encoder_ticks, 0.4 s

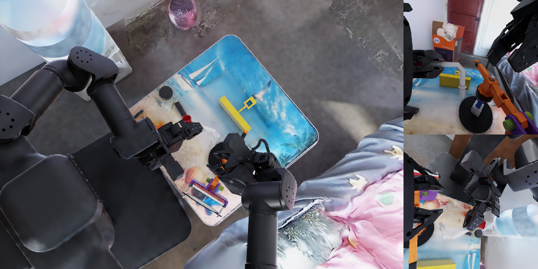R joints -73 -50 93 -94 -41 20 75, 380 -130 280, -45 53 -71, 89 32 -33, 38. L joints -50 25 -90 -123 53 82 64, 410 -7 229, 87 -21 -45, -49 -15 -86, 12. Camera 313 -153 1497, 7 9 -99, 78 -62 0
1215,1477,3102,978,1584,2278,2904,38,1476,2336,1022,646,2656,2979,2774,12

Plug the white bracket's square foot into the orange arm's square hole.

1200,1551,3116,1048,1633,2262,2939,38,1412,2320,946,641,2714,2969,2831,0
